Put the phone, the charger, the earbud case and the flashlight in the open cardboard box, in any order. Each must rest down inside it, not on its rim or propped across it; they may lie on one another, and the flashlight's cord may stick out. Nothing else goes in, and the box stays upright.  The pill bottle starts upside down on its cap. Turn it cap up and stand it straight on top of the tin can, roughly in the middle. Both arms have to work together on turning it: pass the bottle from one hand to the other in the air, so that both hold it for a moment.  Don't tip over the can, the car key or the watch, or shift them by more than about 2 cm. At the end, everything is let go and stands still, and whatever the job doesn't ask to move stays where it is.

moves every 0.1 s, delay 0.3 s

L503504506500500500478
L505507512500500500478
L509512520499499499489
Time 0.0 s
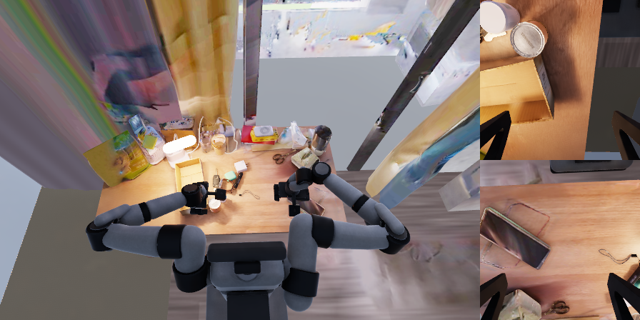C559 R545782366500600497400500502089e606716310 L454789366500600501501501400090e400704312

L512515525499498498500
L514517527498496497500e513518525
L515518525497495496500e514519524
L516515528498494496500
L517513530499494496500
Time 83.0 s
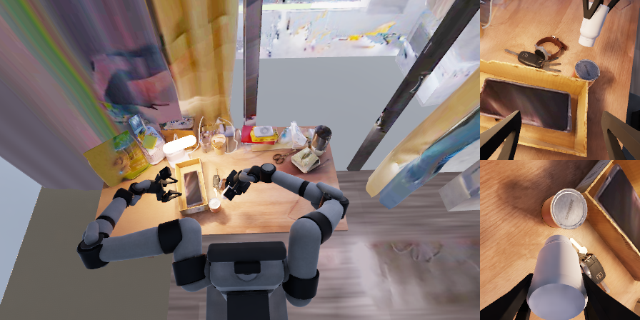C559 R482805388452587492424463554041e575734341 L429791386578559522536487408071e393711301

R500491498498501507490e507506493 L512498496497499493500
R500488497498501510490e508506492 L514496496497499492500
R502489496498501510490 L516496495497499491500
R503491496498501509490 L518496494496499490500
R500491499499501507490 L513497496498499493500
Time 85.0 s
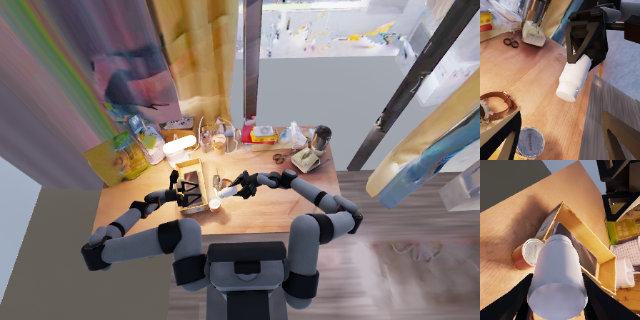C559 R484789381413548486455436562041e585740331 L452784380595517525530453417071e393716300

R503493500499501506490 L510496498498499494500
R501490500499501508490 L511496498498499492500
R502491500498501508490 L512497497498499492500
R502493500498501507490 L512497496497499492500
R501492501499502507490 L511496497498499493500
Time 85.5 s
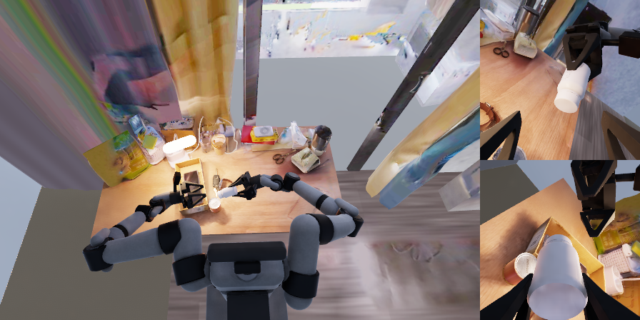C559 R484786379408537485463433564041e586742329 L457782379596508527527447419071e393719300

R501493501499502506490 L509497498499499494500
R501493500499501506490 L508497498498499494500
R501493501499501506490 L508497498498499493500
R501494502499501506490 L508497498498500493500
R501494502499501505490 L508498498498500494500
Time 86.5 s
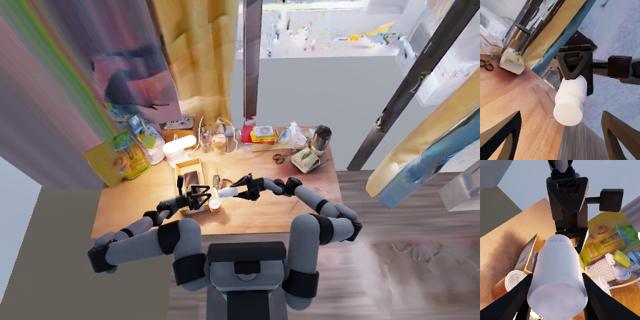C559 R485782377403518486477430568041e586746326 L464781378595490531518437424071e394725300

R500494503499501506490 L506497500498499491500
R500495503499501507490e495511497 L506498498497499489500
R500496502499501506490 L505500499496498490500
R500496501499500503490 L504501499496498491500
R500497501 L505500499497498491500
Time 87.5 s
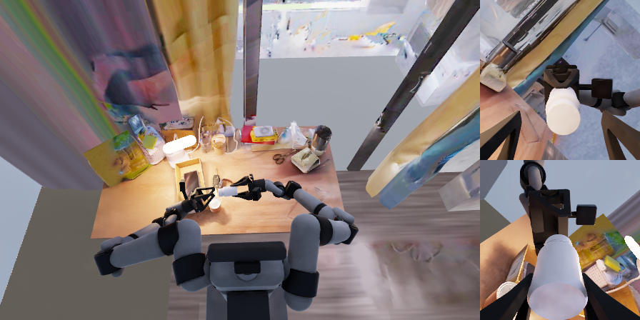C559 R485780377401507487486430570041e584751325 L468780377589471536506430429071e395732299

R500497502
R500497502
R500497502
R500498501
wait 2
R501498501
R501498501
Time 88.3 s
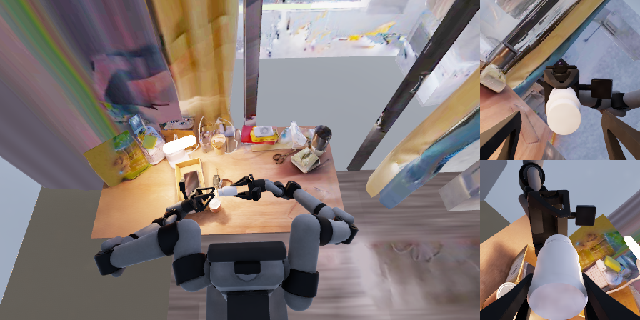C559 R485780377401506487486431571041e584751325 L468780377588470536505429429071e395733299

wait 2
L511500499
L520500499
L524499498
L519498498
L514499500
L512499500
L512499500
L510499500
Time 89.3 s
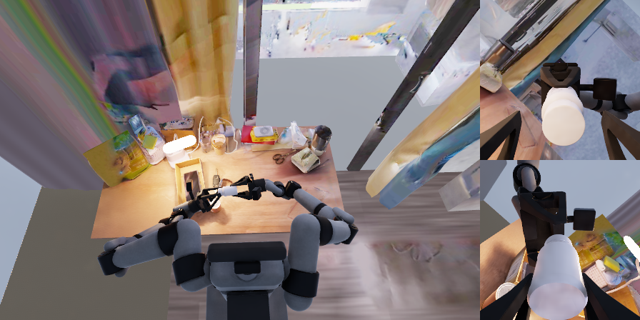C559 R485780377401506487486431571041e584751325 L475780377588470537505429430071e396736300

L509499500
L508498500
L508498500
L508498500
L506499499
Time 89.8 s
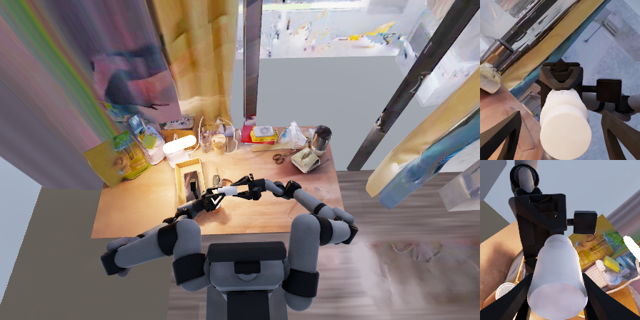C559 R485780377401506487486431571041e584751325 L479780378588470537505429430071e397738300

L504499499
L502499499
L502499500
L502499500
L502499500
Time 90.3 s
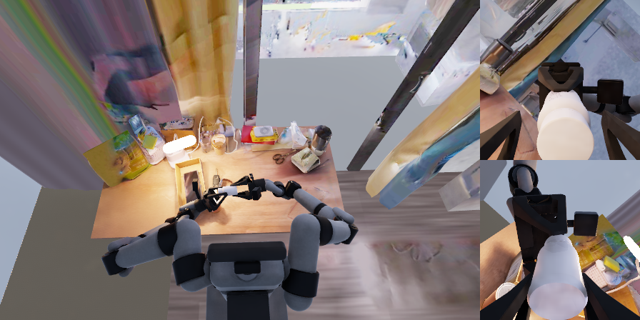C559 R485780377401506487486431571041e584751325 L481780378588470537505429430071e398739300

L502499500
hold
L502499499
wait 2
L500500500500500501460
L500500500500500501460
L500500500500500500467
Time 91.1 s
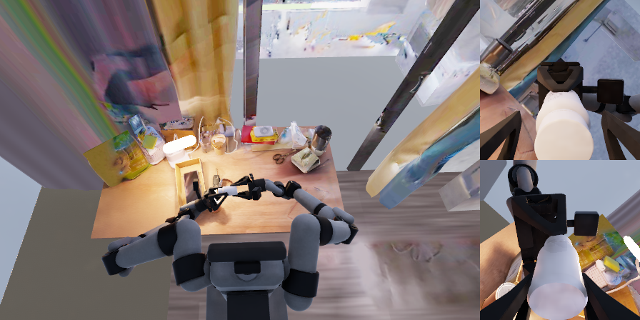C559 R485780377401506487486431571041e584751325 L482779378588470537505429430071e398739300

L499501500500500500482
L499501500500500500483
L499500500500500500483
hold
hold
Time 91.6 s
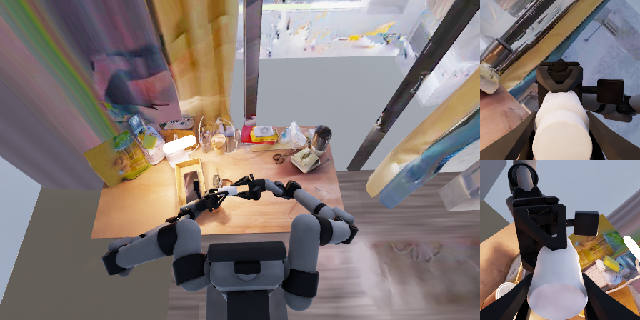C559 R485780378401506487486431571041e584751325 L482779378588470537505429430042e398739300

hold
hold
R500501500500500500540
R500501500500500500540
R500500500500500500531
R500500500500500500511
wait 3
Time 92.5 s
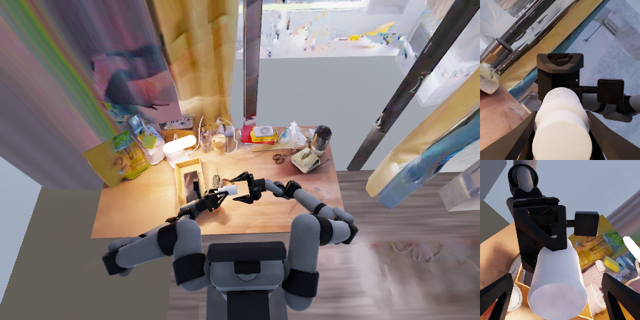C559 R485780377401506487486430571079e584751325 L482779378588470537505429430042e398739300

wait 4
L498502504500500504490
L497504507501501508490
L495506511502502514490
L493508514502503518490
L491508516502503520490
L491507515502502520490
L491508511502503520490
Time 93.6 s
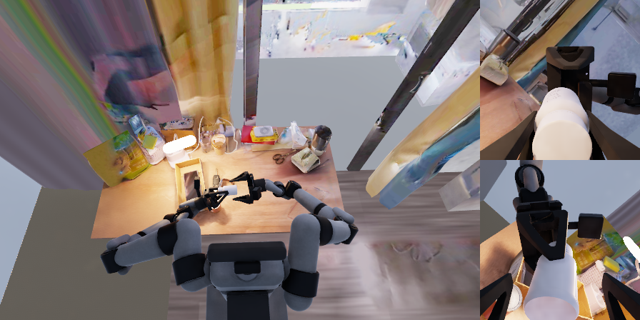C559 R485780377401506487486430571079e584751325 L482782379592482535512430430042e397737302

L491509508502503519490
L492508507503503519490
L494509505502503519490
L495508503502504519490
L494508502502504519490
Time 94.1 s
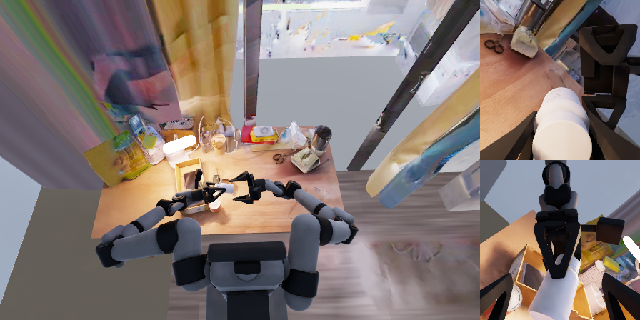C559 R485780377401506487486430571079e584751325 L478787384595511530530437428042e396730305

L493508501502504519490
L493508500503504519490
L493509497502504519490
L492509497502504519490
L492508498502504519490
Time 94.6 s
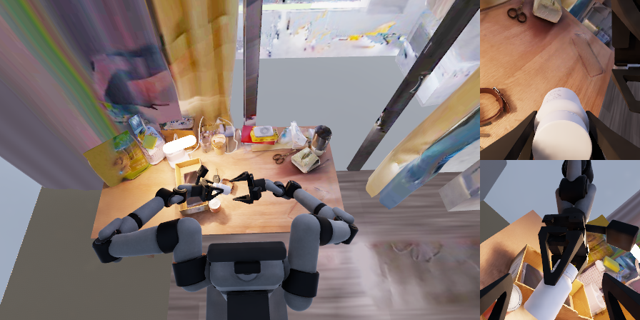C559 R485780377401506487486430571079e584751325 L474793386586545525546454424042e396724307

L492508498502504519490
L495507497502504518490
L496506497503504516490
L499503499502503510490
L499503499502503509490
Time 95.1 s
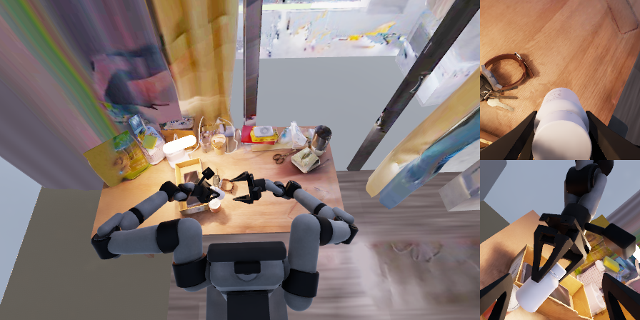C559 R485780377401506487486430571079e584751325 L468799384567572520554472421042e396720309

L497503499502503510490
L499502498501503509490
L500501500502502508490
L499502500502503511490
L499502499502504514490
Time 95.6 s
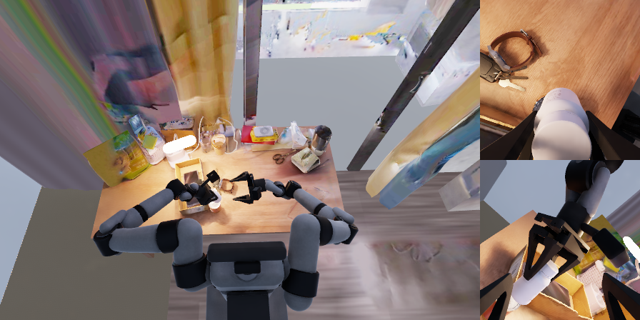C559 R485780377401506487486430571079e584751325 L466802382551584518555484418042e398720312

L501499502502503510490
L503497503502503508490
L500499503502502509490
L503499502502502505490
L504497502e503496504
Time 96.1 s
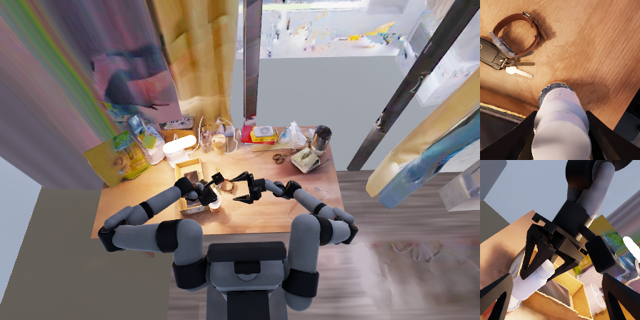C559 R485780377401506487486430571079e584751325 L464804381537591517554494416042e399721315

L502498501e501495502
L500498504
L501499502
L502498502
L501498502
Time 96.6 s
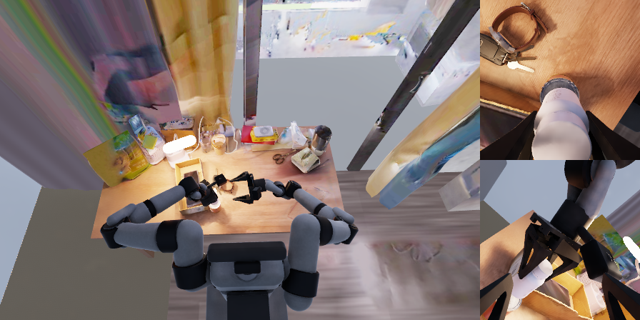C559 R485780377401506487486430571079e584751325 L464805380529594517552499414042e401721317

L501499502
L502499501
L501499502
L501499502
L501499501
L501499501
L502499502
L501499502
L501499501
L501499501
L501499501
L501499501
L501499501
L501499501
L501498502
L501499501
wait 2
L501501501
L501503501
L500506501
L500507501
L500507500
L500507500
L500507500
L500508500
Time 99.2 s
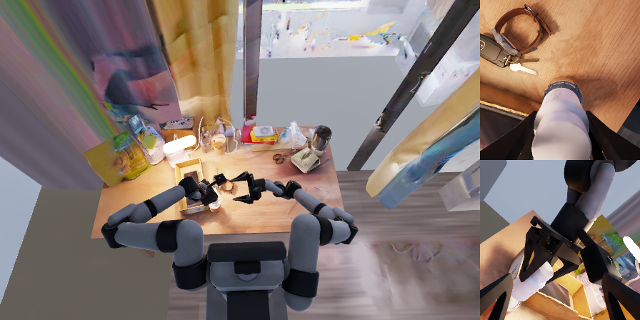C559 R485780377401506487486430571079e584751325 L464806382530594518552500415042e401722318

L500508499
L500508499
L500507500
L500507500
L501506500
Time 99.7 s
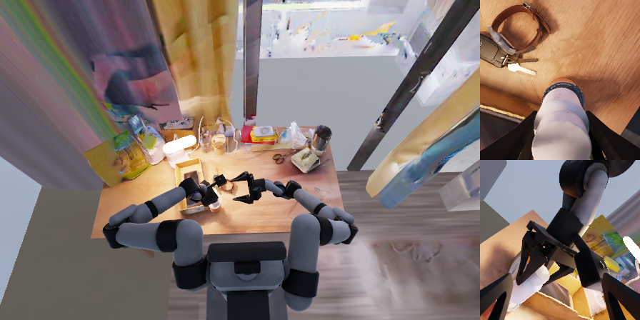C559 R485780377401506487486430571079e584751325 L464808382530594518552500415042e401723318

L500506499
L500506500
L500506500
L500506499
L501505499
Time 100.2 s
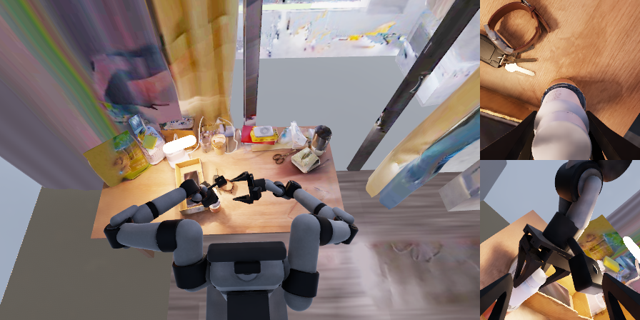C559 R485780377401506487486430571079e584751325 L464810382530594518552500415042e402725318

L500506500
L500506500
L500504499
L500500500
hold
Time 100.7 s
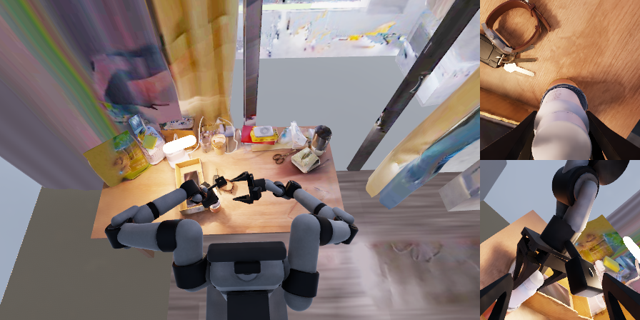C559 R485780377401506487486430571079e584751325 L464812382530594518552500415042e402726318

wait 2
L501500500500500500539
L501500500500500500539
L500501500500500500530
L499501500500500500509
hold
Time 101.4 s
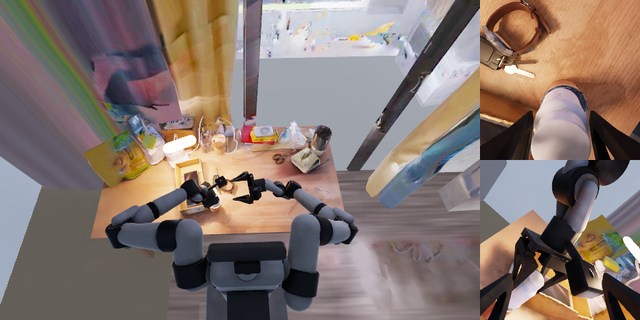C559 R485780377401506487486430571079e584751325 L465812382530593519552500414060e402726318

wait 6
L499495499
L498490499
L497479498
L496471498
L495464498
L493461498
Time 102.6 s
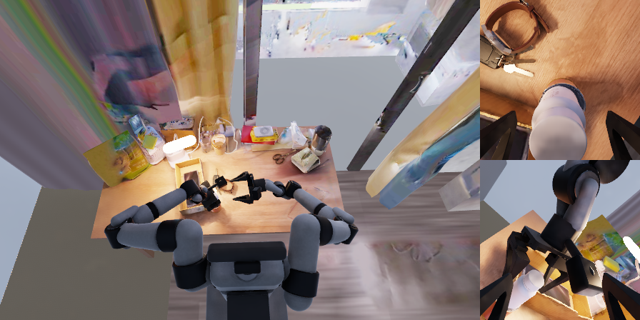C559 R485780377401506487486430571079e584751325 L464811381530594518552500415079e401724318

L494467499
L495476499
L498488498
L500495498
L501497499
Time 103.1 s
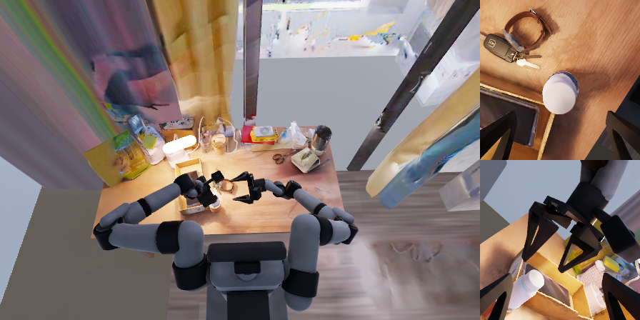C559 R485780377401506487486430571079e584751325 L462796380530594519552500414079e399714315

L502497499
L502497499
L502497500
L502497500
L502497500
L501497500
L501497500
L502498500
L502498499
L502498499
L501498500
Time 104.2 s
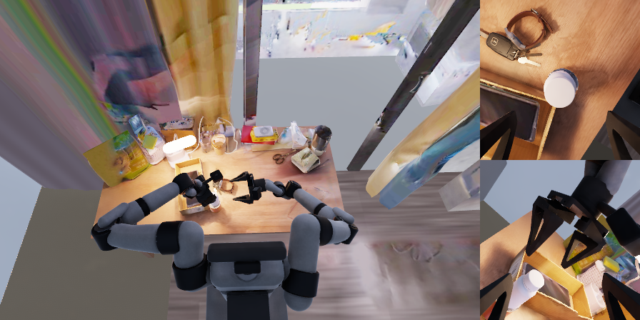C559 R485780377401506487486430571079e584751325 L461794380530594518552500415079e399712314

hold
hold
hold
hold
hold
hold
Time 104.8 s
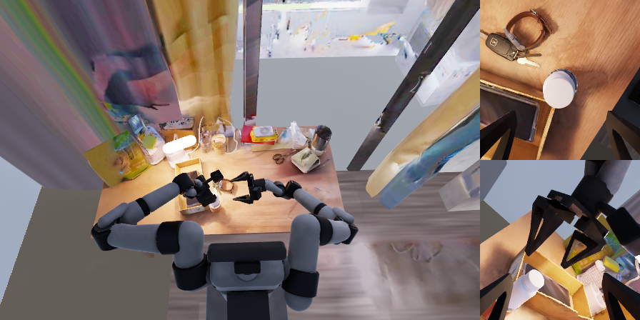C559 R485780377401506487486430571079e584751325 L462794380530594518552500414079e399712314

hold
hold
hold
hold
hold
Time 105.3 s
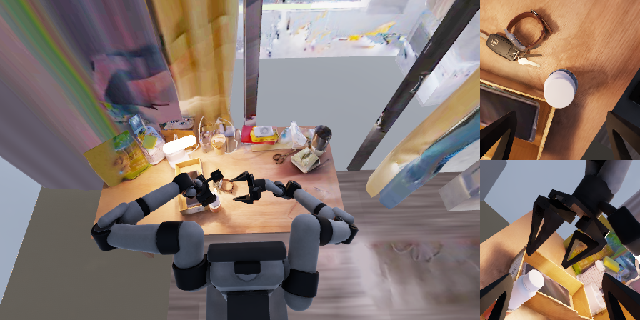C559 R485780377401506487486430571079e584751325 L462793380530594518552500414079e399712314

hold
hold
hold
